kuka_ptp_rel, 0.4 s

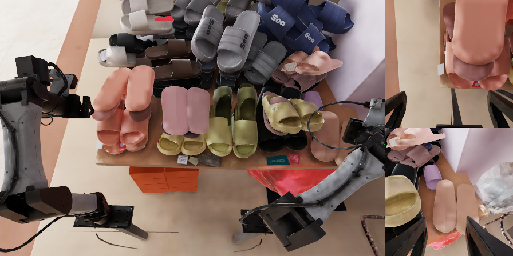R joints -55 63 72 -49 -24 -28, 234 -523 308, 74 -34 -58, -32 -94 14, 47. L joints 14 77 98 -84 5 11, 273 364 300, 45 2 -89, 3 -100 -1, 98. Camera -134 -35 881, 52 3 -86, 3 -100 -1

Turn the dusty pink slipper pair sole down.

R: PTP_REL {A1 -19.67, A2 5.69, A3 -20.68, A4 36.12, A5 -22.37, A6 -24.05}
R: GRIP(45.9)
